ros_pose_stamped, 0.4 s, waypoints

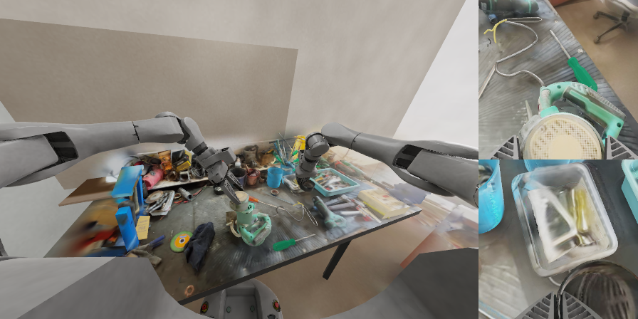R 436 -359 132, 40 -16 -91, -6 -99 14, 4. L 229 14 227, -10 -58 -81, -98 18 0, 73. Base. Camera -228 27 631, 89 -2 -45, -2 -100 1
right_pose: {position: {x: 0.4358, y: -0.3591, z: 0.1317}, orientation: {x: 0.976, y: -0.016, z: 0.204, w: 0.076}}
right_gripper: {position: 0.0036}
left_pose: {position: {x: 0.2293, y: 0.0143, z: 0.2272}, orientation: {x: 0.610, y: -0.730, z: 0.199, w: 0.236}}
left_gripper: {position: 0.0731}
base: {forward: 0.0000, left: 0.0000, turn_left: 0.000}

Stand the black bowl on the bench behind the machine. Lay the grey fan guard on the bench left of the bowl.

right_pose: {position: {x: 0.4348, y: -0.3479, z: 0.1434}, orientation: {x: 0.976, y: -0.011, z: 0.207, w: 0.073}}
right_gripper: {position: 0.0000}
left_pose: {position: {x: 0.2303, y: 0.0196, z: 0.2344}, orientation: {x: 0.612, y: -0.729, z: 0.198, w: 0.236}}
left_gripper: {position: 0.0690}
base: {forward: -0.0001, left: -0.0001, turn_left: 0.000}
